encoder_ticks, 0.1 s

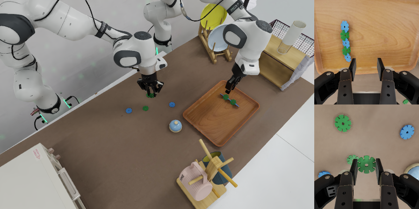R joints 65 7 -15 -123 -9 135 -61, 368 18 92, 14 -1 -99, 86 50 12, 32. L joints -30 16 19 -102 -17 119 -3, 631 311 139, 1 -17 -99, 8 -98 17, 42. Camera 877 -376 957, -42 36 -83, 65 76 -1
2791,2127,1882,643,1944,3584,1349,32,1701,2234,2266,884,1851,3404,2018,42

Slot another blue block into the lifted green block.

2796,2035,1885,599,1874,3552,1326,0,1662,2174,2252,808,1900,3436,2007,41
